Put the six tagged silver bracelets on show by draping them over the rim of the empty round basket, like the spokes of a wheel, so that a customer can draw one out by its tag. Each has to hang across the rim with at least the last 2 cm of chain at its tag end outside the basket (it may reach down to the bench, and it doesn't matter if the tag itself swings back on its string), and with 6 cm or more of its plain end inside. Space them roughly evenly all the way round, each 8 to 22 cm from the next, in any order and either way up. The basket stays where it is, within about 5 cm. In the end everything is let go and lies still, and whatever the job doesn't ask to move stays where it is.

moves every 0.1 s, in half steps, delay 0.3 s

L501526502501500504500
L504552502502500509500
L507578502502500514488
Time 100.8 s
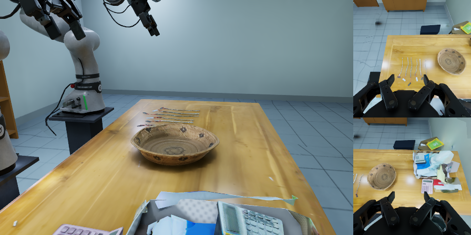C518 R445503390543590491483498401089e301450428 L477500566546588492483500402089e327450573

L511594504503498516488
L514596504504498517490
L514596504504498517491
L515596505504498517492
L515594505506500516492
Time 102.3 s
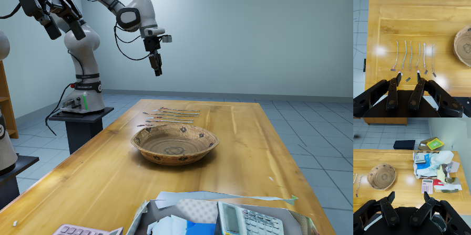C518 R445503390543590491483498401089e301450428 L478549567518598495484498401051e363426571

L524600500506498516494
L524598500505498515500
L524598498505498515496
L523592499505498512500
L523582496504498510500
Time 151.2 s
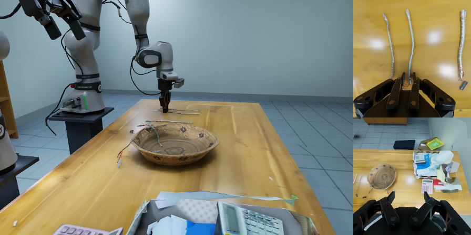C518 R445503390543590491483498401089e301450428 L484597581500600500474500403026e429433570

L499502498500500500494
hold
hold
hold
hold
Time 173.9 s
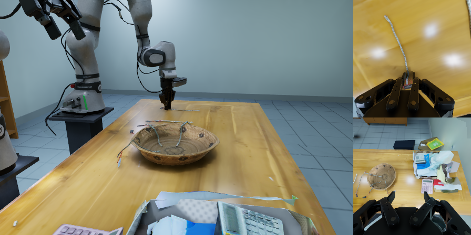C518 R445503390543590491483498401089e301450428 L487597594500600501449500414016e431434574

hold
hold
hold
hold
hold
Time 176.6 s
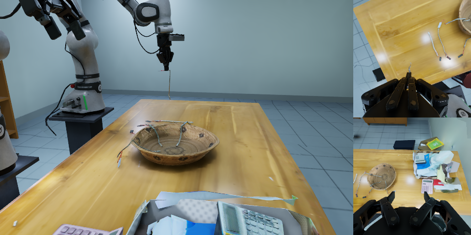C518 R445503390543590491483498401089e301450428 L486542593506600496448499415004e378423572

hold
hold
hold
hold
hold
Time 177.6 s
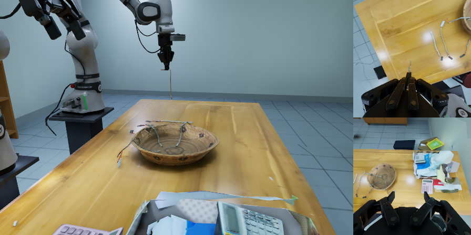C518 R445503390543590491483498401089e301450428 L487542594505600497449500414004e379422572

L508484408497540500496
L508482408497540500496
L507480407496542498496
L507482410494540500496
L507482404494542500496
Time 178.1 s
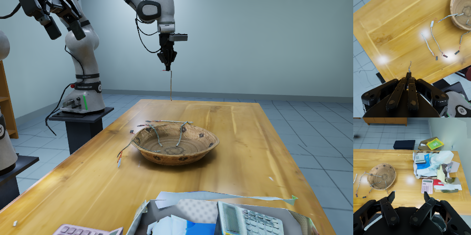C518 R445503390543590491483498401089e301450428 L489541579503600499433501425004e379422572

L507482401492542499496
L508482406492540499496
L508484403493542501496
L509486400493542501496
L510488404493540501496
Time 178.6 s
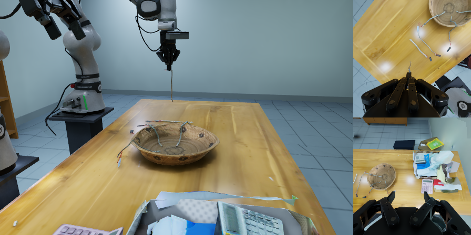C518 R445503390543590491483498401089e301450428 L491538563503600499418502443004e380422571

L511490403494540502496
L511490400493542504496
L511492406493540504496
L513492402493542504496
L514492400493542504496
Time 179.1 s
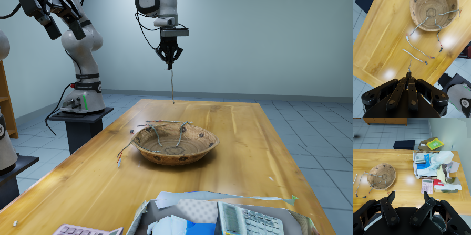C518 R445503390543590491483498401089e301450428 L492535547503600499407502464004e382422571

L514492406493540504496
L514490403493540504496
L514490400493542504496
L513492404493540504496
L513492402493542504496
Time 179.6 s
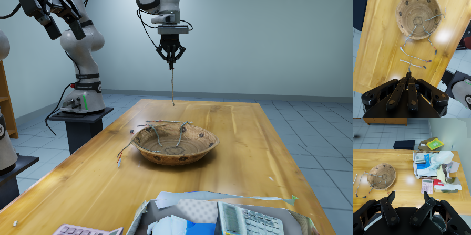C518 R445503390543590491483498401089e301450428 L494533530502600498401502486004e387422569

L513494399494542505496
L513494404494540505496
L513494402494542505496
L514496400494542505496
L514496406494540505496
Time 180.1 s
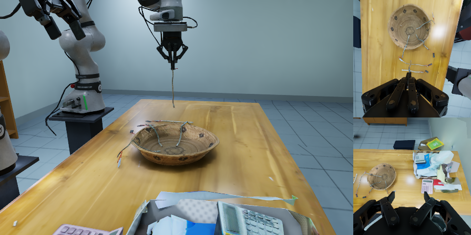C518 R445503390543590491483498401089e301450428 L496531514501600497400501510004e394422565

L514500403494540505496
L516500399494542505496
L515502405494540505496
L516508402495542504496
L516516402495546504496
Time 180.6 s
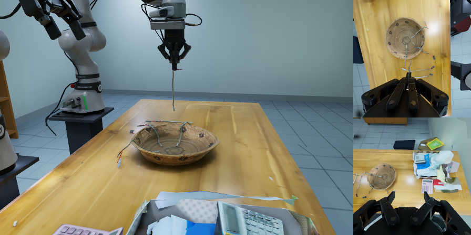C518 R445503390543590491483498401089e301450428 L498530498500600497405501532004e401423560

L513518414497540505496
L516528417498544504496
L519538418498546504496
L518536432498540501496
L518546432498542501496
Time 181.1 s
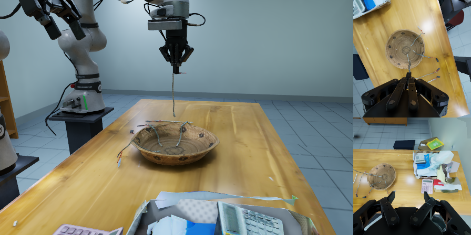C518 R445503390543590491483498401089e301450428 L499532481498600495415500553004e410426554

L521554432500546500496
L520550440499540498496
L527560440499542498496
L533568437496546498496
L535560446496540498496
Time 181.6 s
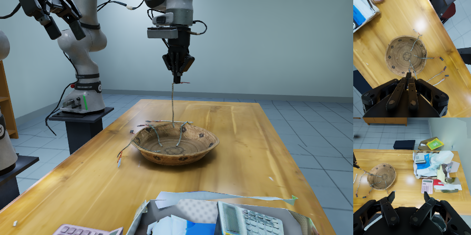C518 R445503390543590491483498401089e301450428 L499540470495600497431499572004e419431547

L552564453496542498496
L567566461496544498496
L569558467495540497496
L582556479493538498496
L592552490493536498496
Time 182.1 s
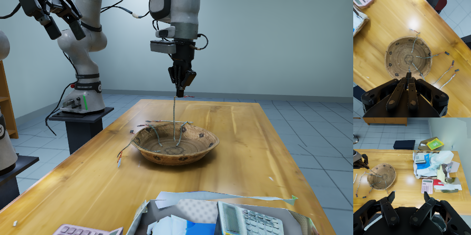C518 R445503390543590491483498401089e301450428 L503550463493600499449497586004e428437542

L602550499495536497496
L581538499496528498496
L578544501497524500497
L576548503497524500496
L582550506498524501496
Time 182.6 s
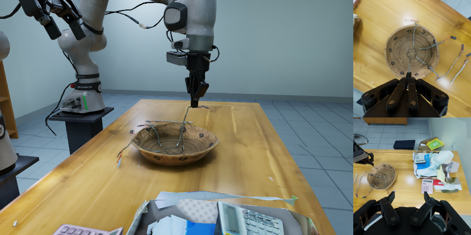C518 R445503390543590491483498401089e301450428 L517558463494600499466499594004e438446538

L587558509498522501496
L590564509498518501496
L585562506498516501496
L578566504498512501497
L568566502498510501496
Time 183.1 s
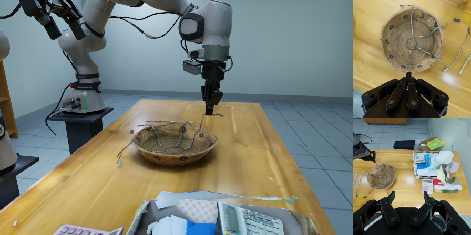C518 R445503390543590491483498401089e301450428 L530566465493600498474500597004e447456537

L558562500500510500497
L544548499500508500496
L534542497500508500497
L526536496502508499497
L524532498500508497497
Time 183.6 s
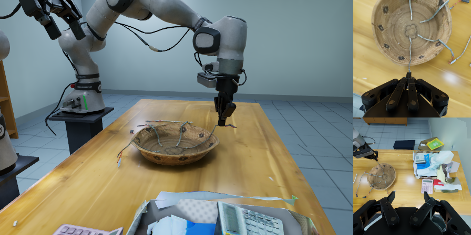C518 R445503390543590491483498401089e301450428 L540577467492600498476500597004e454468535

L520530499500508497496
L517528498500510497496
L517526498500510497496
L517522498500508497497
L514522498500508497529
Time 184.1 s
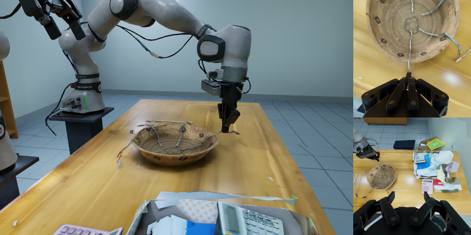C518 R445503390543590491483498401089e301450428 L543583467491600498476500597004e456474534

L513524497500508497529
L511520498500508497527
L510516496500508497518
L510510496500510497509
L510508496500510497500
